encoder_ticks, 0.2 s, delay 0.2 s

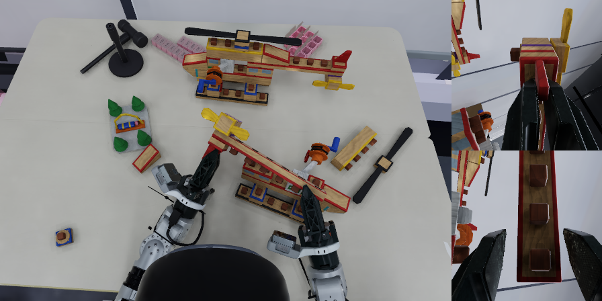R joints 17 -51 40 -38 -83 47 -28, 227 -144 181, 91 23 35, -41 27 87, 48. L joints -5 9 -17 -8 -96 13 -27, 298 18 169, 73 -47 50, -42 27 87, 6. Camera 63 -5 700, 42 1 -91, 1 -100 0
2246,1471,2503,1613,1100,2580,1728,48,1991,2146,1854,1959,961,2200,1738,6

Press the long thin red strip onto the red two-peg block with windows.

2239,1470,2498,1614,1103,2576,1727,0,1991,2146,1854,1959,961,2199,1739,0
